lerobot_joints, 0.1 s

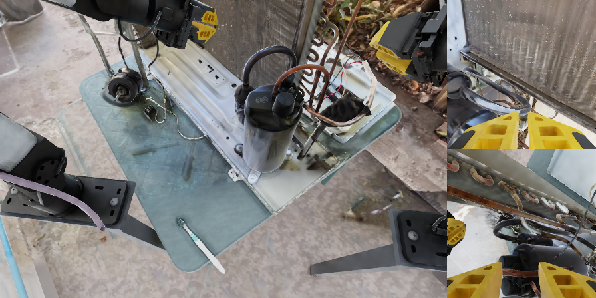R joints 4 70 20 10 -39 36, 282 -183 392, 56 67 -49, 7 -63 -78, 27. L joints -20 91 39 10 26 -82, 341 112 375, 48 -63 -61, 54 -33 77, 6. Camera -89 7 722, 44 12 -89, 13 -99 -7
{"right_j1.pos": 3.9, "right_j2.pos": 69.7, "right_j3.pos": 20.0, "right_j4.pos": 10.3, "right_j5.pos": -38.5, "right_j6.pos": 36.1, "right_grip.pos": 29, "left_j1.pos": -19.9, "left_j2.pos": 90.9, "left_j3.pos": 38.6, "left_j4.pos": 9.7, "left_j5.pos": 25.6, "left_j6.pos": -81.9, "left_grip.pos": 6}

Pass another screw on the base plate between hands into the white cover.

{"right_j1.pos": 13.0, "right_j2.pos": 60.7, "right_j3.pos": 16.2, "right_j4.pos": 12.8, "right_j5.pos": -31.3, "right_j6.pos": 56.8, "right_grip.pos": 30, "left_j1.pos": -24.5, "left_j2.pos": 85.2, "left_j3.pos": 32.0, "left_j4.pos": 16.0, "left_j5.pos": 25.1, "left_j6.pos": -88.6, "left_grip.pos": 5}
